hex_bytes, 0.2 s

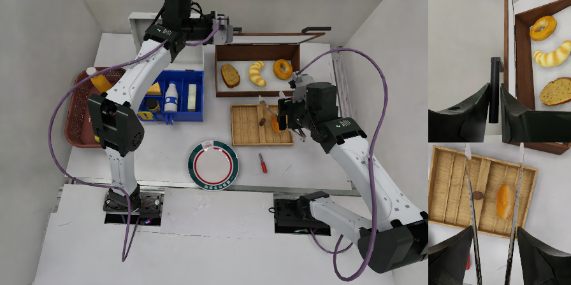R 259 664 314, -15 73 66, 97 0 22, 57. L 54 525 545, 92 26 29, 2 72 -70, 11. Camera 839, 1 95 31, 100 -2 0

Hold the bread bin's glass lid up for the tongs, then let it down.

9246A495D8C07D874960C800800800800800800EF9
